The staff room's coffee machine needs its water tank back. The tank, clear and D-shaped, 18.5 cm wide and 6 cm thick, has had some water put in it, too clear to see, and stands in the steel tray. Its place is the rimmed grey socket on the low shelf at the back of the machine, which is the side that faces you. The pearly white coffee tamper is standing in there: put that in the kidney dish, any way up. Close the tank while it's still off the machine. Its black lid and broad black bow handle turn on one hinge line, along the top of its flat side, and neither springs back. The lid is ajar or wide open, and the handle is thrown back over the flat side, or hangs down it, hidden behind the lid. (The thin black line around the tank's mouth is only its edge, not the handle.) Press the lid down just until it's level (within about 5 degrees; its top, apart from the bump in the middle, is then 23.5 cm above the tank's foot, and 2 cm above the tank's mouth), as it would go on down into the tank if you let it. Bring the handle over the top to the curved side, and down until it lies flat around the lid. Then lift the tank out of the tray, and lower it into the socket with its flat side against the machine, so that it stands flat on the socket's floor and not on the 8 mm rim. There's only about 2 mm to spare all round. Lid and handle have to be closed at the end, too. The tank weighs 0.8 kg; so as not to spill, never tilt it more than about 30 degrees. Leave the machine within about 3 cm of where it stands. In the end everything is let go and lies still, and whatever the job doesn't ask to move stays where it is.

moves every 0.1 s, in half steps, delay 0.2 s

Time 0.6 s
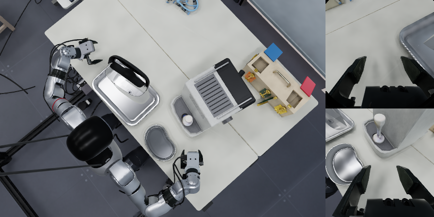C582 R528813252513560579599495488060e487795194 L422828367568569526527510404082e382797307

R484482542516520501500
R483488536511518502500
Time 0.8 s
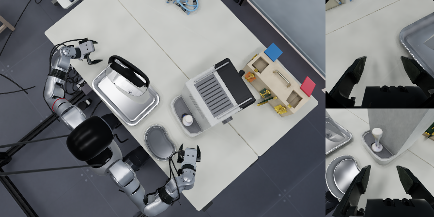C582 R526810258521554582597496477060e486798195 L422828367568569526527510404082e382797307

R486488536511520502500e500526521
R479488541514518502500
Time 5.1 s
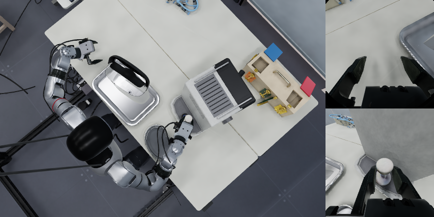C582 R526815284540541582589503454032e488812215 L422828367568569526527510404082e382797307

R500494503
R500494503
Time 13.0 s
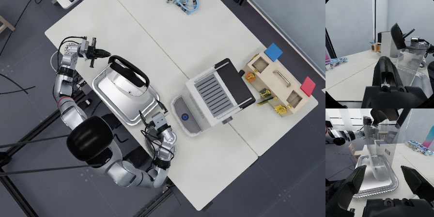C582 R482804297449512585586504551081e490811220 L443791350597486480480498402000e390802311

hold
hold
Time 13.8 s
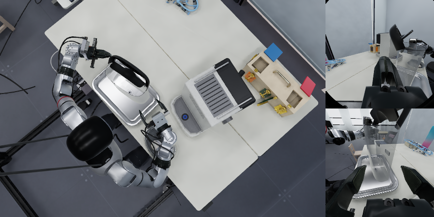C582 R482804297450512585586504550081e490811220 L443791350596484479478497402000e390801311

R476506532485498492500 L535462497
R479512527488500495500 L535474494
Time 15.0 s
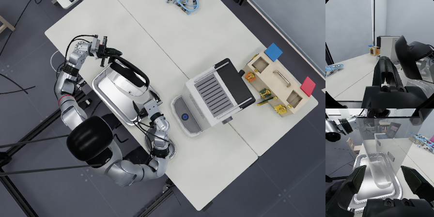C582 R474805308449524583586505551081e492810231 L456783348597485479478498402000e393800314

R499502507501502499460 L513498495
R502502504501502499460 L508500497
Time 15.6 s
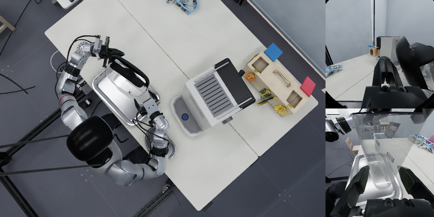C582 R474806309451524584587504550064e492810232 L458783347596485479478497402000e393800314

hold
hold
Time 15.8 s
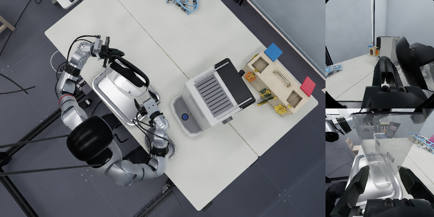C582 R474806309451524583586504550064e492810232 L458783347596484479478497403000e393800314

hold
hold
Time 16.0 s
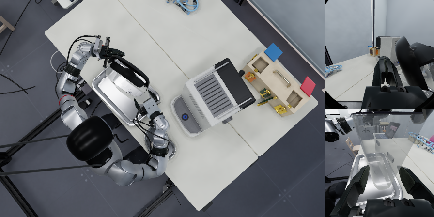C582 R474806309451524583586504550064e492810232 L458783347596485478478497403000e394800314

L493482493
L488464486
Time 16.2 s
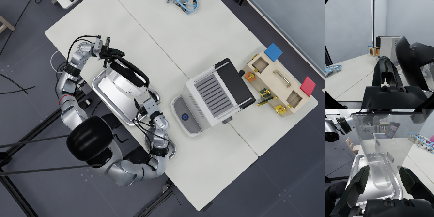C582 R474806309451524583586504550064e492810232 L458783347596485479478498402000e393800314

L479456473
L474456466
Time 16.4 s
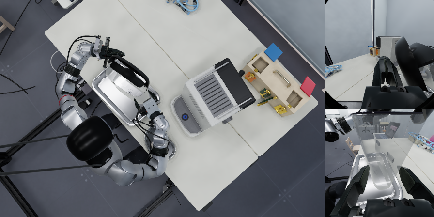C582 R474806309451525583586504550064e492810232 L457780346597486480479497402000e391799313

L468464458
L464470456501506496500
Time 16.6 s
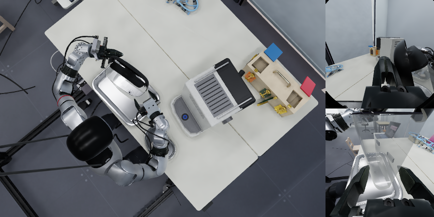C582 R474806309450525583586504550064e492810232 L456778344597486481480497402000e389798312

L461482457503506497500
L461488462
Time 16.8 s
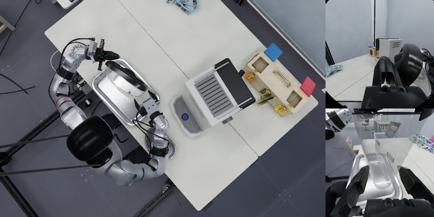C582 R474806309450525583586504551064e492810232 L453777341597486479479497402000e386798310

L470492473
L478500477
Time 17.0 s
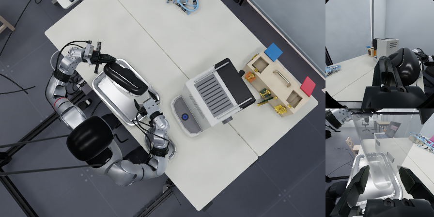C582 R474806309450525583586504551064e492810232 L450776338597486479479498402000e383798307

L482506484
L482510484
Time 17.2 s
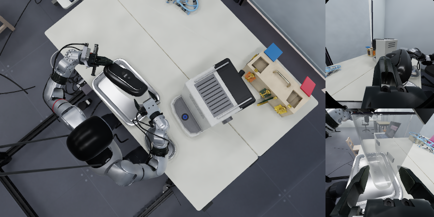C582 R474806309450525583586504551064e492810232 L447776335597485478478498402000e381799305

L485510487
L488512492
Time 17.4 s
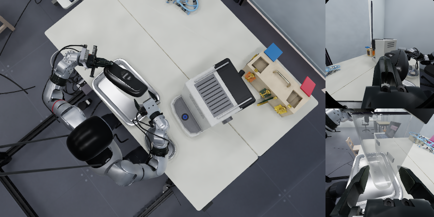C582 R474806309450525583586504550064e492810232 L446777334596485478478498403000e380799304

L493516496
L496520499
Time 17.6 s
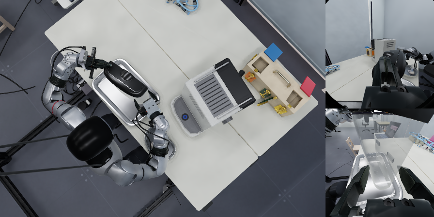C582 R474806309450525583586504550064e492810232 L445777333596484478477498403000e380800303

L496522499
L497518500
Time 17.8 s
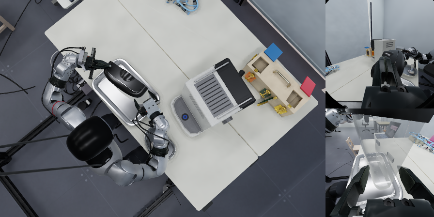C582 R474806309450525583586504550064e492810232 L445777333596483477477500403000e380800302

L497514500
L499514501496500504500
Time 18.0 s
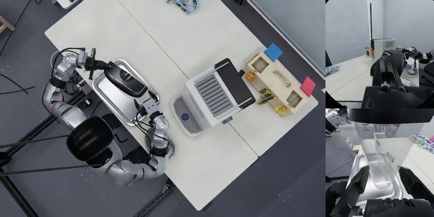C582 R474806309450525583586504550064e492810232 L445778333596483478477501403000e380801302

L499514501496500504500
L499514501496500504500
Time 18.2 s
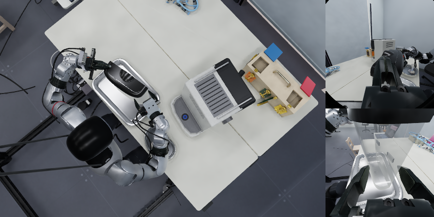C582 R474806309450525583586504550064e492810232 L445778333596483477477501403000e380801302

L499514501495500506500
L500514500495500506500
L500512500496500504500
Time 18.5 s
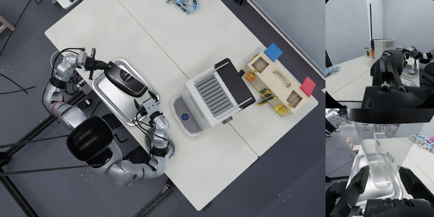C582 R474806309450525583586504550064e492810232 L445778333596483477477501403000e380801302

L500508500
L500508500
L500508500
L500508500
L500508500
L500508500
L500508500
L500508500
L500508500
L500508500
L493492499
L487476499
L463486505
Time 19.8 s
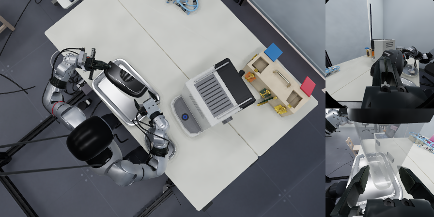C582 R474806309450525583586504550064e492810232 L445778333596484478477500403000e379800302

L444498508
L444522511502498491540
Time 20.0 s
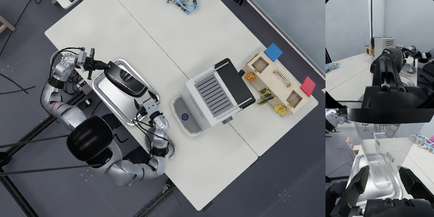C582 R474806309450525583586504550064e492810232 L443779333597488477477496403000e378799301

L458542511504496493540
L478556507504498496540
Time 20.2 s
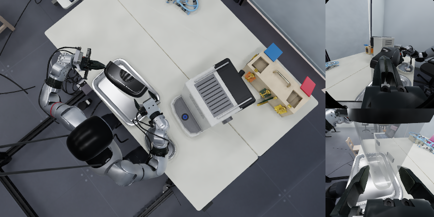C582 R474806309450525583586504550064e492810232 L436782334596485478477495403019e378800299

L492562503504500498540
L506556500506500500540
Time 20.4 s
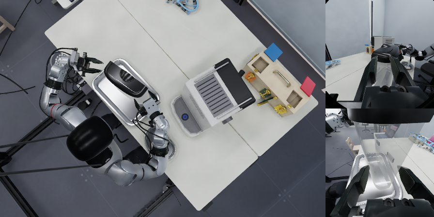C582 R474806309450525583586504550064e492810232 L435786334596485478477495403042e378802298

L514548496504498498526
L513528498504500498510
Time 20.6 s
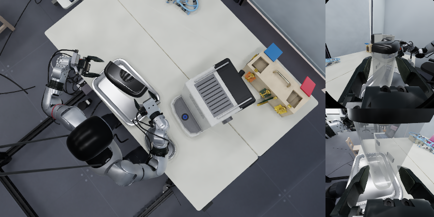C582 R474806309450525583586504550064e492810232 L435792334596485478477495403072e379804297

L520512496e500498503
L525500496e496492507
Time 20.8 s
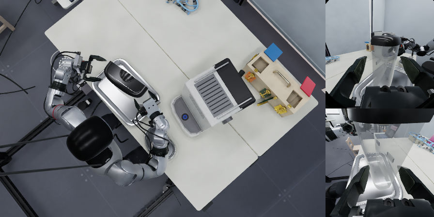C582 R474806309450525583586504550064e492810232 L436796334596485478477495403081e381806296

L529492494504500496500
L520488496504500493500
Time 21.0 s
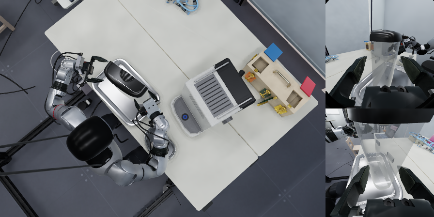C582 R474806309450525583586504550064e492810232 L439797333597487478477495403081e381805297

L517486496505500494500
L515486498504498496500
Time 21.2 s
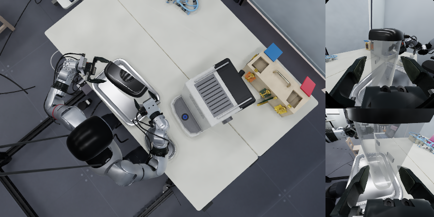C582 R474806309450525583586504550064e492810232 L440797333596486477477496403081e381805297

L518486498
L518486498
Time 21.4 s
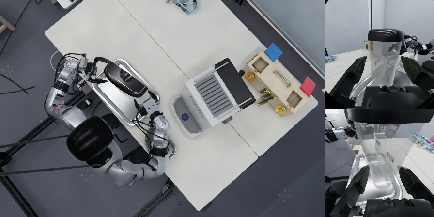C582 R474806309450525583586504550064e492810232 L442797333596486478477496403081e381806297

L518488498
L514488496
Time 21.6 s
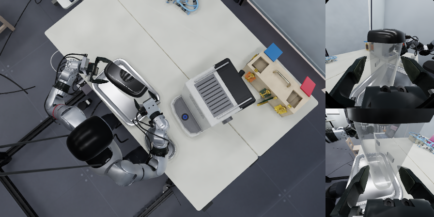C582 R474806309450525583586504550064e492810232 L443796333597486478477496403081e381806297

L510490498503500497460
L504490498503500497460
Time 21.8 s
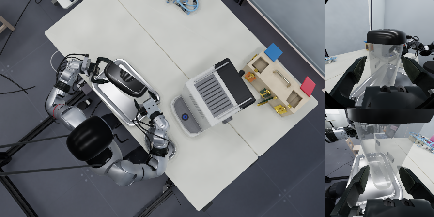C582 R474806309450525583586504550064e492810232 L444796332597486478477496403081e381806297

L503490500504500496460
L501490501504500496460
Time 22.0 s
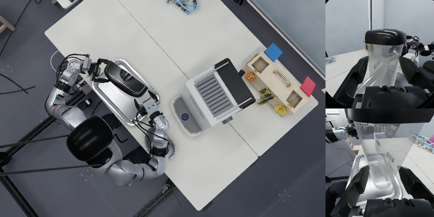C582 R474806309451525583586504550063e492810232 L444796332596486478477496403068e381806297

L501490501503500497460e496492504
L501490501503500497460e496492504
